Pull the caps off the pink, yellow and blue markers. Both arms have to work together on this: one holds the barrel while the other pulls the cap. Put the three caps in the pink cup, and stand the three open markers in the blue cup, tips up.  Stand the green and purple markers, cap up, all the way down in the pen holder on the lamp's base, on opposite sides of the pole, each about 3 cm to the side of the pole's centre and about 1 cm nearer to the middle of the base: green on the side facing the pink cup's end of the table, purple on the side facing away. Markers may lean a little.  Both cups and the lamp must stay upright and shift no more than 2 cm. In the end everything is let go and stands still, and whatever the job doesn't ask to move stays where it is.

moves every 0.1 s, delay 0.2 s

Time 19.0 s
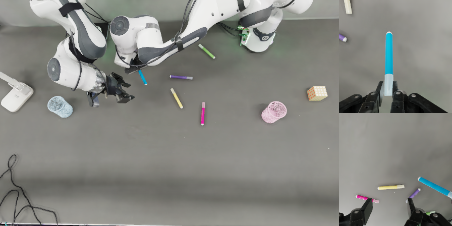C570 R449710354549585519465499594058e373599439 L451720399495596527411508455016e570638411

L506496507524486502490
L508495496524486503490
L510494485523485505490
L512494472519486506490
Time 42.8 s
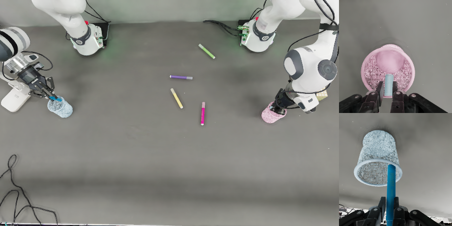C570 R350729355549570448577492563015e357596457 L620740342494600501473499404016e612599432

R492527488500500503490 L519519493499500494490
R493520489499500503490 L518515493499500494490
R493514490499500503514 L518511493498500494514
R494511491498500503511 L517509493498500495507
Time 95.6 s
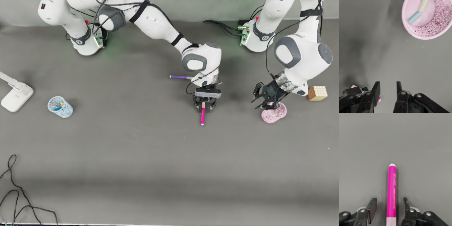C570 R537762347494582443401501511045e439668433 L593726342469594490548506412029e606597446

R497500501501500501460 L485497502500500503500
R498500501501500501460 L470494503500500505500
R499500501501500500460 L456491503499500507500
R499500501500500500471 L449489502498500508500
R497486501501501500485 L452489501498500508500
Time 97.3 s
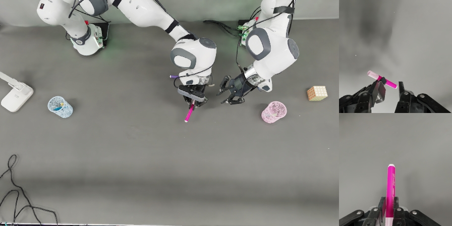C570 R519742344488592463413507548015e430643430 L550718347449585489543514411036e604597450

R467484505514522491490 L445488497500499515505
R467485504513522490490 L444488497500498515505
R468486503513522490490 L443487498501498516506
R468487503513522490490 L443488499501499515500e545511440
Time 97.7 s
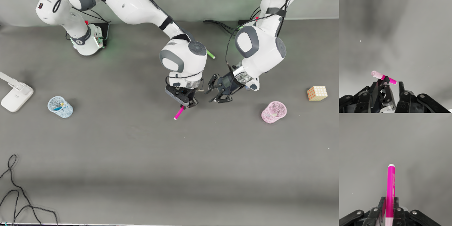C570 R508737345489597478427507568015e424634428 L536715348443581487541515410038e609597445

R469487503513522490490 L444489499502499515500e537515441
R469487503513522490490 L447491498502499514500
R480490503509516493490 L463496496502499510500
R483490503508514493490 L467499496501499509500
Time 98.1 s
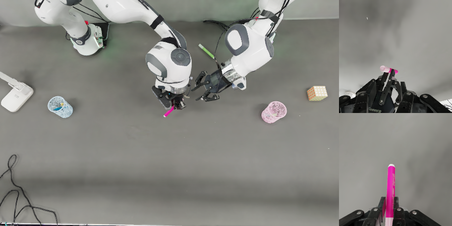C570 R496734345494600492445503583015e417627426 L520711349434574487539519410042e618598434

R487491503508513494490 L470501495501498508500
R488492503508513493490 L471502495500499508500
R492493500506510495490 L477504495500499507500
R493493499505509495490 L481509493501499505500
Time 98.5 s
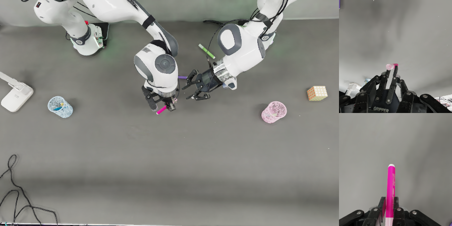C570 R489732345499600501458499591015e411622425 L510709350429570487538522410042e621601426

R496493499504508495490 L485513492501499504500
R498493500504507495490 L487515491501499503500
R499493499503506496490 L488516492
R500492498503506496490 L489516493
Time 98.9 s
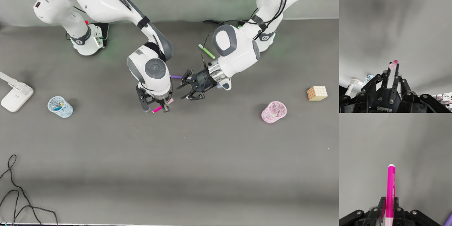C570 R484731346502600506467495594015e408620424 L505708350427567487537524410042e621603420

R500492498503506496490 L490516493
R500493497503505496490 L490517493
R500493497503505496490 L490517493
R502493497502504496490 L493516494
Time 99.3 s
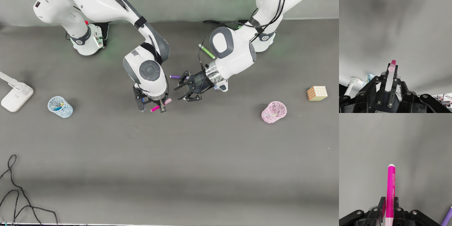C570 R482731346504600508472493596015e407618424 L502710350426566488537525411042e621606416

R504494497501503497490 L495515494
R506494497501501497490 L498514495
R508494497 L499513494
R508495497 L500513495
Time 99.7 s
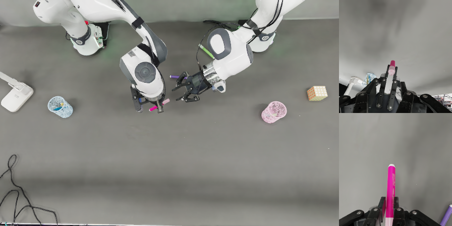C570 R480730346506599510475492597015e405617424 L500711349426566488537525411042e620607414

R508495496 L500512495
R507495496 L499512496
R506496495 L498509498
R505497495 L498506499
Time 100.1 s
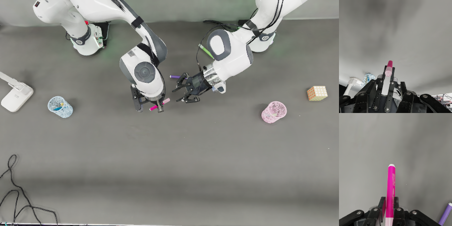C570 R481730347507599511475491597015e405617424 L500712348426566487538524410042e621608412

R504499496 L498502500
R503501498
R502503499 L500497501
R501503499 L501497501
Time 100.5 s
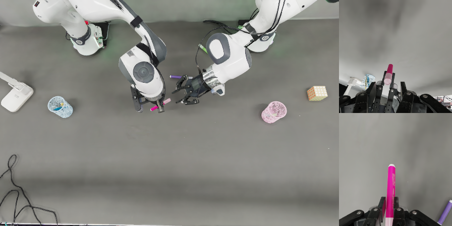C570 R482728346509599510476492597015e404617423 L499715348426566488537525411042e621611409

R501504499 L502498501
R500504499 L502498501
R500503499 L502498501
R501502499 L502498501
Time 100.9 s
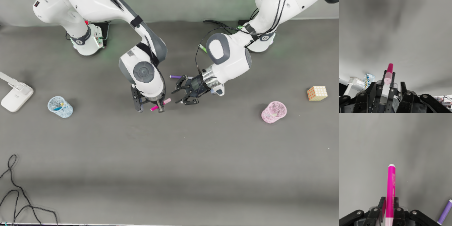C570 R482728346509599510476492597015e404617423 L499714348425565488537525411042e621611408

R501501498 L502498501
L502498501
L502498502
L502499502
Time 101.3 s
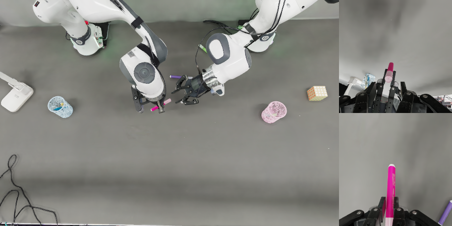C570 R482729345508599511475492597015e405618423 L499714348425565488537525411042e621611408

L502499502
L502501503
L502501503
L502502503
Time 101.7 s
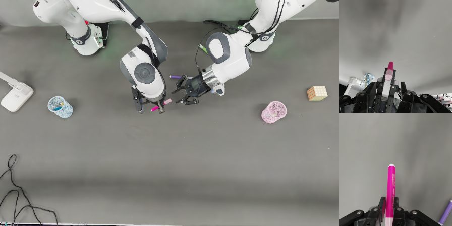C570 R483729345508599510475492597015e405618423 L499714347426566487537524410042e621610409

L501502503
L501501502
hold
hold
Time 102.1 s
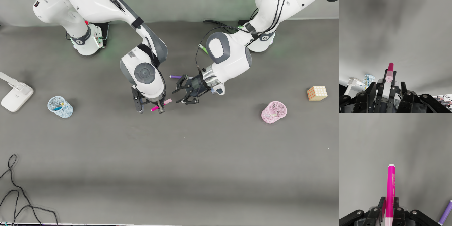C570 R483729345508599510475492597015e405618423 L500714348426566487537524410042e621610409

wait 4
L493508500
L486517500
L479523499
L473529496
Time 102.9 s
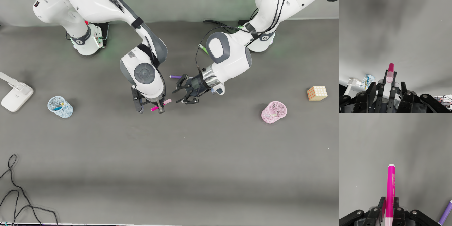C570 R482729345508599511475492597015e405618423 L499714348426566487537524411042e620610409

L474527493
L478523489
L484519488500501501492
L489515488499501501492
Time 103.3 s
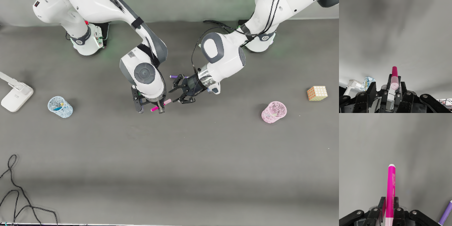C570 R482729345508599511475492597014e405618423 L495718350427567488538525411042e618613406

L492513489498501501492
L491511492
L491511493
L491511493
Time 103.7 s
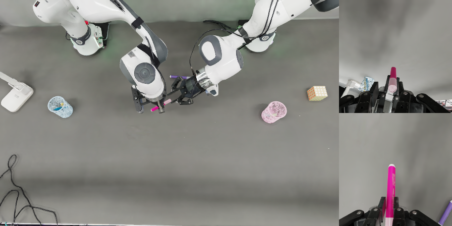C570 R482729345508599510475492597014e405618423 L494719349427567487538525411034e617615404

L492511494
L493512497
L496511500
L498509502
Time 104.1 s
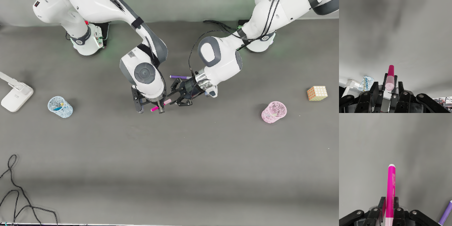C570 R482729345508599510475492597014e405618423 L493720347426566486537523410034e617617402

L500505502502500500466
L501501501501500499466
L502498501500500499467
L502496501500500499483
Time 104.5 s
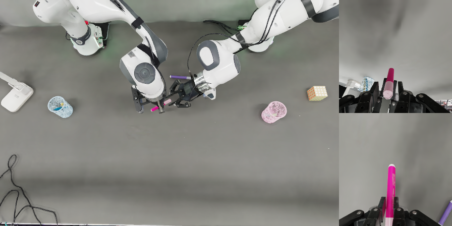C570 R482729345508599510475492597014e405618423 L491723347426566488537525410025e617620399

L503496502500500499484
R501499501 L503496502500500499484
L503496502
L503496502
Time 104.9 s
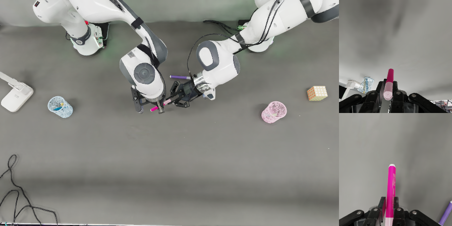C570 R482729345508599511475492597014e405618423 L491723347426566488537525410017e616620399

R501500502 L503497502
R501501502 L503498502
R500502502 L502499502
R499503502 L501500502
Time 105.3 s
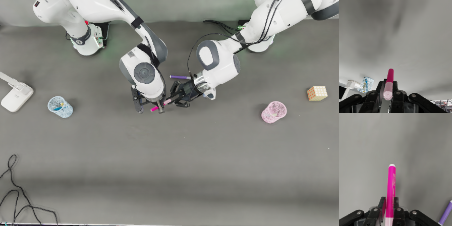C570 R482729345508599510475492597014e405618423 L492722347426566487537524410017e616619400

R497504501 L503498501
R496505500 L504496501
R494506499 L508493502
R492508499 L512489502
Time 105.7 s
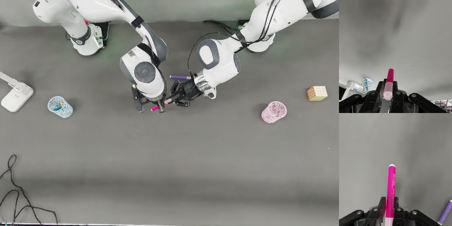C570 R483728345508599510475492596014e405618423 L492722347426567487537524410017e616618401

R489510498 L518483503
R486512497 L524478503
R472510496500502501490 L536473504500499500490
R460507495500503500490 L545471504501498498490
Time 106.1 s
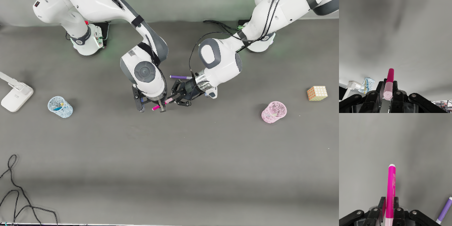C570 R484728346510599511475492597014e405617423 L494721348426567488537525410017e617615404

R460500497500503498490 L546475504501498497490
R458486499500504496490 L548487505502498494490
R456477501500506494490 L547496506502498491490
R453471502500507493490 L547502506503498490490
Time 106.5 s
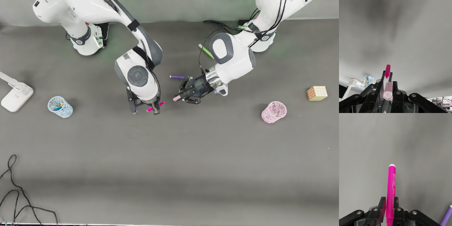C570 R476731345509599512478490597014e402616424 L504713347427567488538526411017e621607414

R462477502499505494490 L535502504502499492490
R461478503499505494490 L535502502502499492490
R460479503499505494490 L537502500502499491490
R456479502499506494490 L541502499502499491490
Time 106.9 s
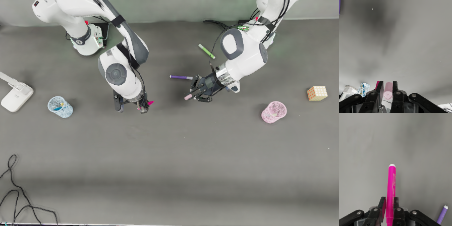C570 R464725345514598512484490598014e394609427 L517714349433574489542525413017e619600427

R464483501499505495490 L532500498501499493490
R462482501499505494490 L533500498501499493490
R461481502499506494490 L534500498502499492490
R456480501498507494490 L538501498502499491490
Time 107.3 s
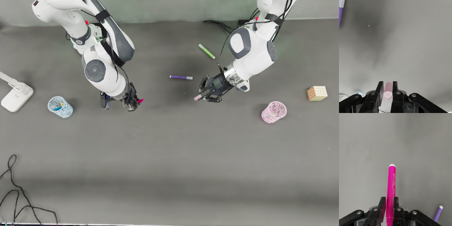C570 R454720346519597512490490599014e386604431 L528715348440579490546524415017e616597436

R464484501498505495490 L530500498501500493490
R462483502498505494490 L531500498501500493490
R460483503497506494490 L533500498502500492490
R455483502497507493490 L537501498502500491490
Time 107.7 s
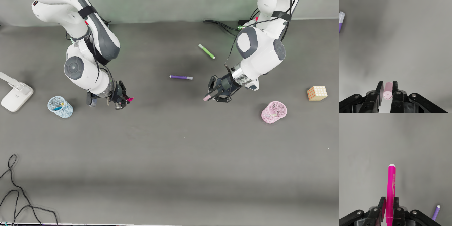C570 R443716346524596511495489599014e379601436 L539716348447584492550523416017e613596443

R464485502497505495490 L528500497501500494490
R462485503497506494490 L529500497501501494490
R460485503497506494490 L531501498502501493490
R455485502496507494490 L536501497502501492490
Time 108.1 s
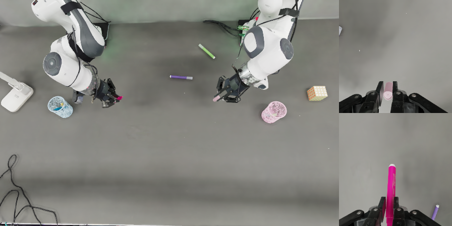C570 R432712347529595509501490599014e371598441 L549717347455589493554521418017e610596447

R463487501496506495490 L527500497501501494490
R461486502496506494490 L528500496501501494490e502499501
R460485502496507494490 L530501497502501493490e503499500
R455484502496508494490 L534501497503501493490
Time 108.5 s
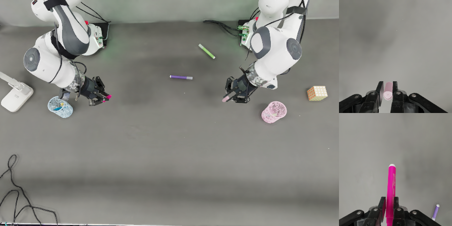C570 R421709348534594507507491599014e365597446 L560717347462592495557519420017e609596450

R464487501496506495490 L523500498502502496490
R462486501495506494490 L524501498502502495490
R460486501495507494490 L528501497502502494490
R455485500495508494490 L534502497502501492490
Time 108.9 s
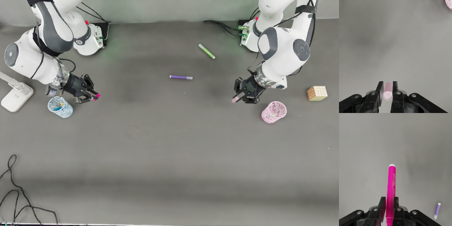C570 R410707348538592503514491599014e358596452 L571718346470595497560517422017e609596450

R463487500495506495490 L525501496501502495490
R461487501495506495490 L526501496502502495490
R460488501495507495490 L528502496502502494490
R454488501495508495490 L534502496503502493490
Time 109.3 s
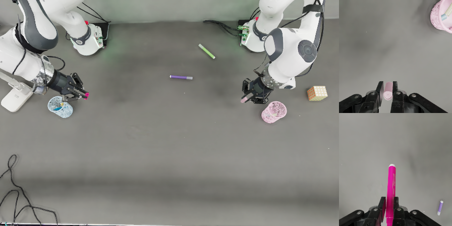C570 R399704349543590498520492598014e353596458 L581719346478598499563514424017e609596450

R462490501495506496490 L524501495502502496490
R460492501494507497490 L525500494502502496490
R458494502494507497490 L526500493502503495490
R452495502494508498490 L531500493503503494490
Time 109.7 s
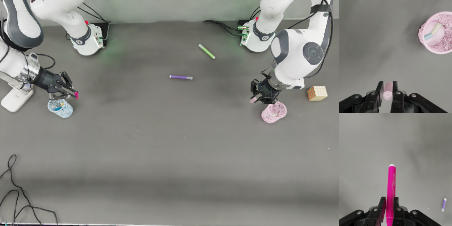C570 R387703349547588493527493596014e348597463 L593720346487599502566511426017e609596449

R461495502495506499490 L521499492502503497490
R459497503495506499490 L520500491502503497490
R457500503494507500490 L522500490503503497490
R450503503494508500490 L526501489503503496490
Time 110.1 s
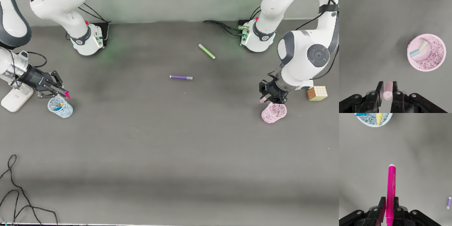C570 R376702350550586487534494594014e345598468 L605721347496600505569506428017e610596448

R458502503495506501490 L516501488503503499490
R457502504495506501490 L516503487503503499490
R456501503495506502490 L516504486503504499490
R454502503494507502490 L516506485504504500490
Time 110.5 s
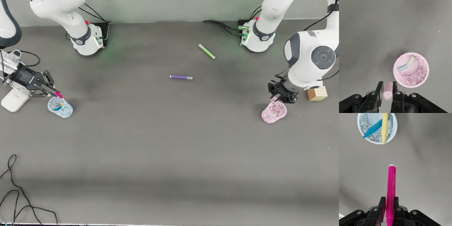C570 R365704351551584482540495591014e344598470 L616721347506600508571501430017e611596447

R458501503495506502490 L510507484503504502490
R465505504495505502490 L502512483503504504490
R473507503496503502490 L495516483502504506490
R478508502496503502490 L490518484502505507490
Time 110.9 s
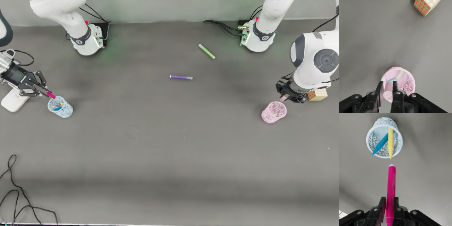C570 R355706351550584477546496589014e343599472 L627721347515598511572496431017e613596445

R481508501496502502490 L487518483502505507490
R483506499496502502490 L486516482501505508490
R485505498497502502490 L485515481500505508490
R486505497497502502490 L485514482500505508490
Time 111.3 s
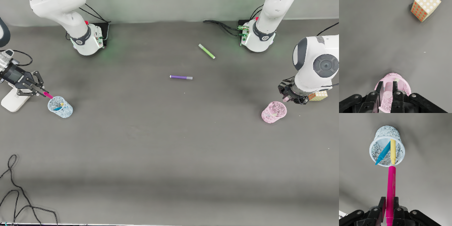C570 R350710353550583475549497587014e342599473 L631724348518597513573496432017e618596442

R487505496497502502490 L485514482499505508490
R487506495497502502490 L485513481499505508490
R489505495497501502490 L484512481499505509490
R490503494497501502490 L483510481499505509490
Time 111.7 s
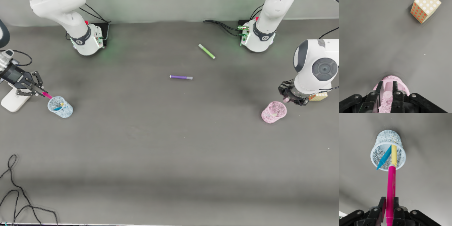C570 R347711354549583474550498587014e341599473 L632726348519597515573496432017e621596440

R492502494498501502490 L482509481499506509490
R493501493498501502490 L481508481498506509490
R493501493498501503490 L481508481498506509490
R493501493498501503490 L481507482498505509490
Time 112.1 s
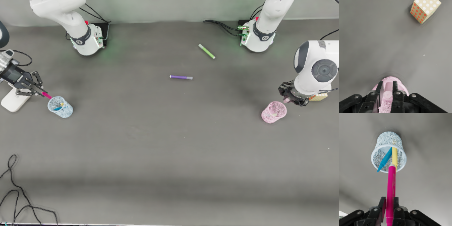C570 R347712354549583473550498586014e341599473 L633727348519597515573496432017e623596438

R494501495 L482508485500505508490
R496502497 L485509491501505508490
R497501498 L489509496502504506490
R498501499 L494508500502502505490
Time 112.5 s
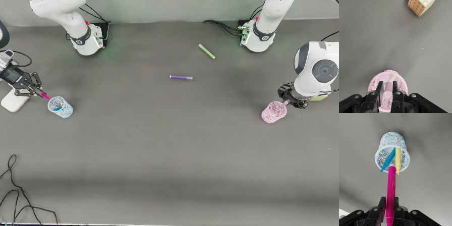C570 R345712353548583471551501586014e341599473 L630727344517598512572496430017e625597437

L498506503
L500502503
L500499503
L500497502
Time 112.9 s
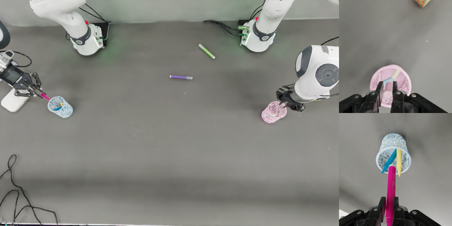C570 R345713353547583471551501586014e341599472 L628729343511598513570502429017e630598434

L501497502
L502497502
L503497502
L503497502
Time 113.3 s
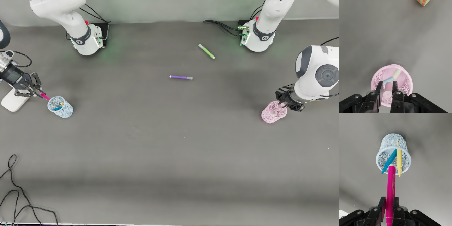C570 R345713353547583471551501586014e341599472 L627729343511599513570502428017e630598434

L503497502
L503497502
L502498502
L502499503
L501500503
L500501504
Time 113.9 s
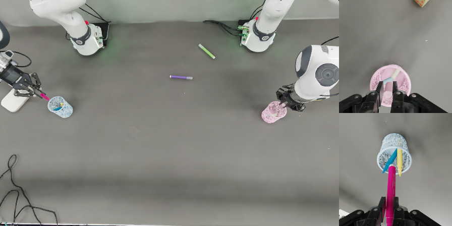C570 R345712352547583471551501586014e341599472 L628729342512598513570501428017e629597434

L499502504
L499502503
L498501502
hold
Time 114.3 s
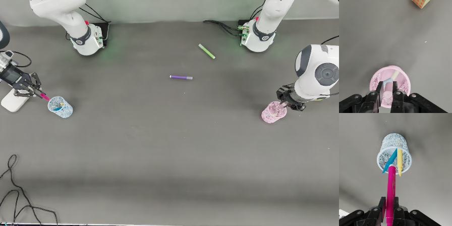C570 R345712352547583471551501586014e341599472 L628729343513598513570500428017e629597435

hold
hold
hold
hold
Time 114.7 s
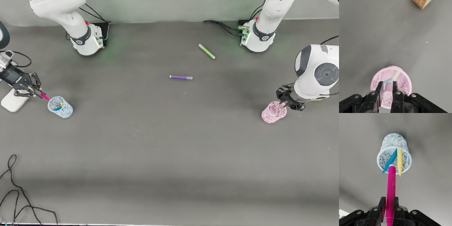C570 R345712352547583471551501586014e341599472 L628729343512598513570501429017e629597435

hold
hold
R498502501495496498490 L500508499
R495504502489493496490 L500516499
R494514503486492494490 L500524499
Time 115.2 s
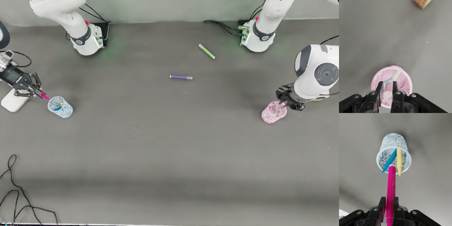C570 R345712352547583471551502586014e341599472 L628729343512598513570501429017e629597435

R494523504485492493490 L499532498
R497535503489495495490 L495535495
R501545502494498498490 L493537493499501504490
R502546502 L491534492499501504490
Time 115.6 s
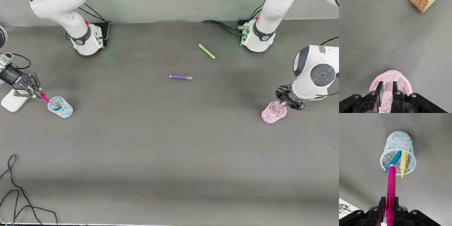C570 R343715353554577466543510590014e337600471 L630732345516598514571499429017e630598434

R502551502 L492533492499501504490e526514474
R500554502 L491532492499501504490e522514474
R498551502 L492530492499502503490
R496541502501500503490 L492529493499502503490
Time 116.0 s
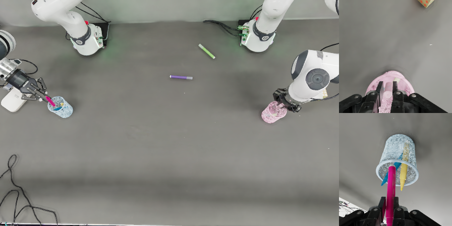C570 R344727353557573463543512590014e333601463 L630738345515598514571499430017e635600429

R496530500 L493529493499501503490
R496518500 L493526493499501503490
R497512500 L493523494e510511481
R499508501499502499514 L493519494500501503514e508509484
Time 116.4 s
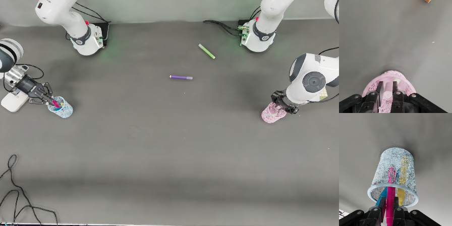C570 R343738353555575465541512590014e331602452 L629743345515598514571499429017e637601426

R500506501499502499512 L493516494500501502507
R501505501499501499512 L491513495500502503507
R502505501 L491512494499501503500
R502505501 L493511494499501503500
